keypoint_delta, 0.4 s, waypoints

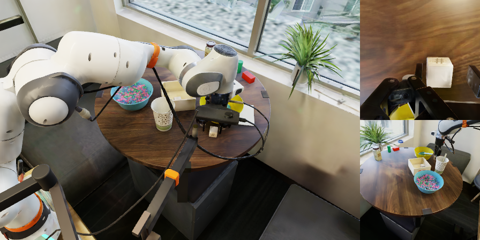R 128 726 635, -1 100 0, -98 -1 20, 55. Camera 755, 1 73 69, 100 -1 0

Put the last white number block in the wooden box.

R506507502462500509540501492
